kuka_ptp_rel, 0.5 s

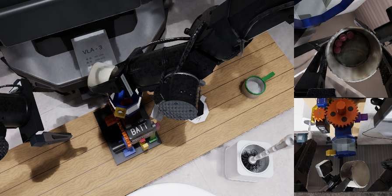R joints 36 87 -26 -25 9 111, 206 -108 378, -2 61 -79, -100 -6 -2, 100. L joints -45 99 -47 -11 -29 -68, 190 2 416, -32 -80 -51, 64 -58 50, 58. Camera 427 4 912, -33 12 -94, 34 94 0

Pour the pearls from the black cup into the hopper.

R: GRIP(100.7)
L: PTP_REL {A1 6.73, A2 3.38, A3 -1.14, A4 0.63, A5 -16.30, A6 2.32}
L: GRIP(16.5)
